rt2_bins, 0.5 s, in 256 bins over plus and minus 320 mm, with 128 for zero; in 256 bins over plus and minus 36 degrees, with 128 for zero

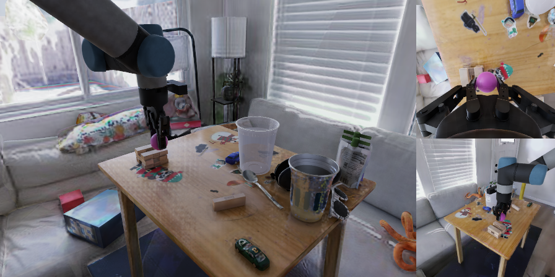R 520 148 87, 0 0 -100, -24 -97 0, 45. Camera 126 -455 388, 65 66 -39, 71 -71 -2

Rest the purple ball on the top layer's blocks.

0 128 129 128 128 129 129 240
